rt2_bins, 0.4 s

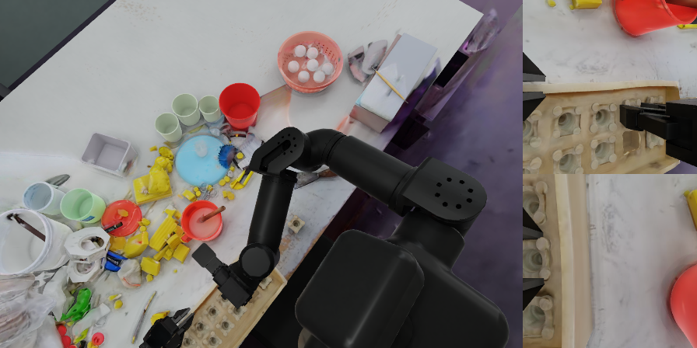R 222 115 71, 0 0 -100, -7 -100 0, 38. L 276 269 86, -5 -64 -77, -100 7 0, 10. Camera 185 52 1071, 18 -23 -96, -78 -62 0

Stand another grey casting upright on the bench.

0 128 128 139 129 128 128 193 128 128 128 128 128 128 255
